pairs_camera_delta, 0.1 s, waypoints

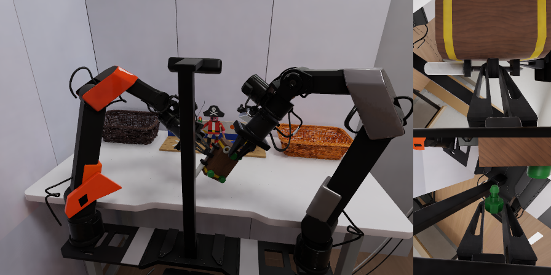R 75 50 706, -58 73 37, 81 45 39, 19. L 0 40 782, 70 58 -42, 56 -81 -19, 12. Camera 520, 1 -91 -41

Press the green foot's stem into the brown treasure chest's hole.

R: position x=-6 y=-3 z=+8 rotation rx=-0.2 ry=-0.5 rz=+0.0 grip=-19 | L: position x=+0 y=+0 z=+0 rotation rx=+0.0 ry=-0.1 rz=+0.3 grip=-12
